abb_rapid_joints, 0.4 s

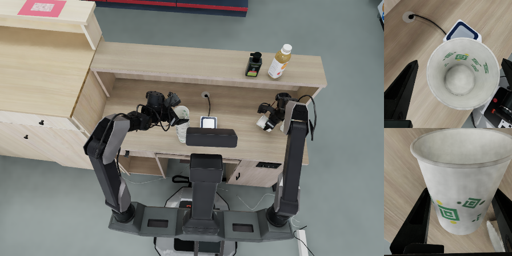R joints -8 139 -107 39 11 -63, 457 -380 50, 8 16 -98, 80 -61 -3, 58. L joints -25 95 -60 -7 -20 26, 384 99 289, 46 -67 -58, -82 -57 0, 89. Camera -142 45 1158, 46 0 -89, 2 -100 1
T_ROB_R: MoveAbsJ [-7.5,139.2,-107.0,39.4,11.1,-63.0], vmax, fine, tool0;
T_ROB_R: g_MoveTo 58.4;
T_ROB_L: MoveAbsJ [-24.8,95.4,-60.1,-6.8,-20.1,26.0], vmax, fine, tool0;
T_ROB_L: g_MoveTo 89.3;

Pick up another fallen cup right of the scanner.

T_ROB_R: MoveAbsJ [-6.8,129.0,-93.5,30.4,23.1,-61.1], vmax, fine, tool0;
T_ROB_R: g_MoveTo 47.6;
T_ROB_L: MoveAbsJ [-24.6,95.3,-59.5,-7.2,-20.4,26.3], vmax, fine, tool0;
T_ROB_L: g_MoveTo 89.8;
